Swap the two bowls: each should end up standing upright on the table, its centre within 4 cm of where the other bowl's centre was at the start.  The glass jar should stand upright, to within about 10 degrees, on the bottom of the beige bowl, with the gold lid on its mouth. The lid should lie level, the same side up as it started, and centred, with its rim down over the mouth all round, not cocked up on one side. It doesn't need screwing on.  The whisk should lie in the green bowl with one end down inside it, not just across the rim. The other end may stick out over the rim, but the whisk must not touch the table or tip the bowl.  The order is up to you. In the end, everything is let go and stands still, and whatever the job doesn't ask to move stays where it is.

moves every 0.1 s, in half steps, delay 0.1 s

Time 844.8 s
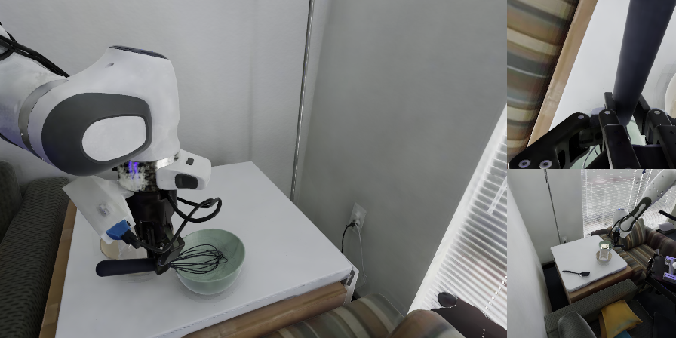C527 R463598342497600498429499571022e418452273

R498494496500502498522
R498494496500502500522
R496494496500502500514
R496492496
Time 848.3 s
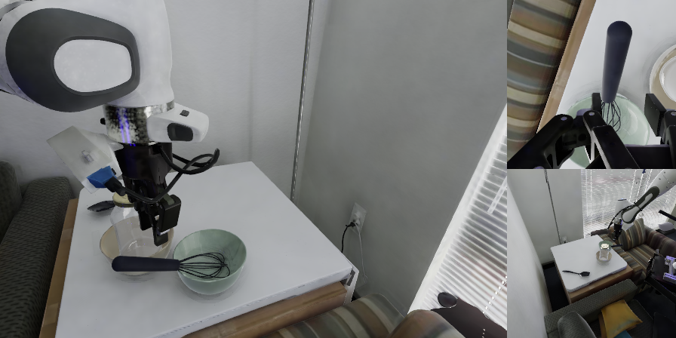C527 R463580342498600499431499572044e410443265

R502494500
R504496500
R504498502
R504498502
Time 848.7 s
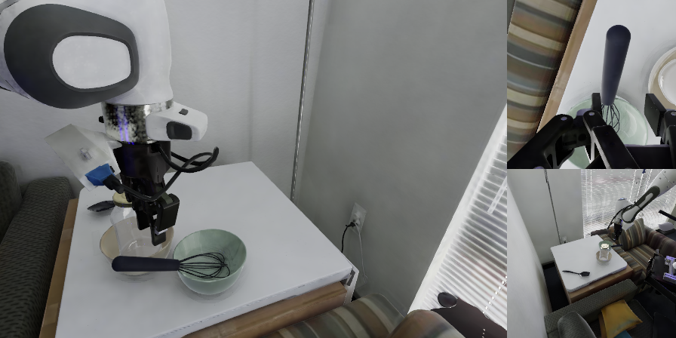C527 R462580341497600498430499572044e410443265

R504500502
R504500502
R504498502
R504498502
R504498502
R504498502
R504500502
R504500502
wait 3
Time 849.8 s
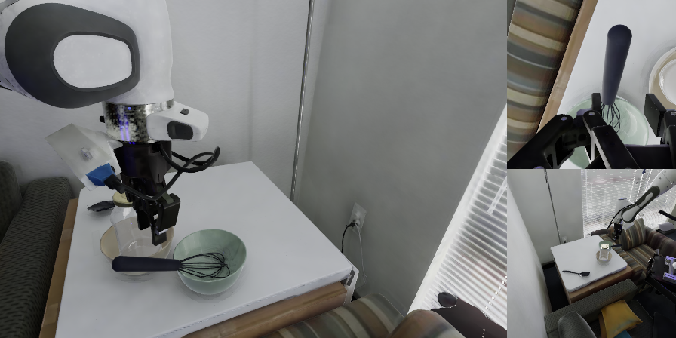C527 R463580341497600498430499572044e410443264

hold
hold
hold
hold
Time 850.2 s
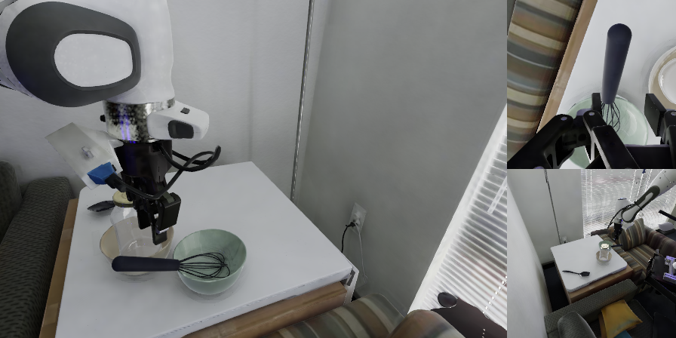C527 R463579342497600498430499572044e410443264

done
